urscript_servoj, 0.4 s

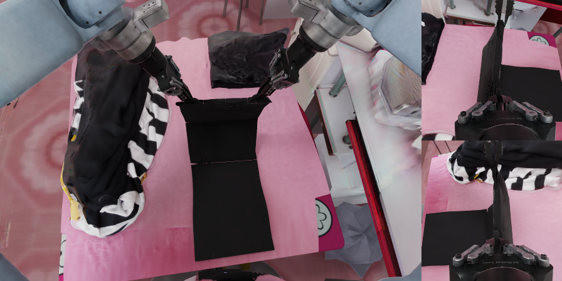R joints -114 -49 89 79 59 -29 -79, 493 -120 273, -13 47 -87, 99 -1 -16, 10. L joints 109 57 -84 -82 -74 37 67, 489 46 273, -10 -47 -88, -98 -10 17, 9. Camera 116 17 851, 41 -2 -91, -5 -100 0
servoj([-1.9927, -0.8519, 1.5569, 1.3738, 1.0340, -0.5131, -1.3715]) # right
rq_move(232) # right
servoj([1.9018, 1.0016, -1.4681, -1.4247, -1.2978, 0.6481, 1.1621]) # left
rq_move(232) # left

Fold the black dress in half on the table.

servoj([-1.8290, -0.7988, 1.4194, 1.5314, 1.1354, -0.5245, -1.3433]) # right
rq_move(255) # right
servoj([1.7550, 0.9640, -1.3745, -1.5911, -1.4160, 0.6564, 1.1045]) # left
rq_move(255) # left
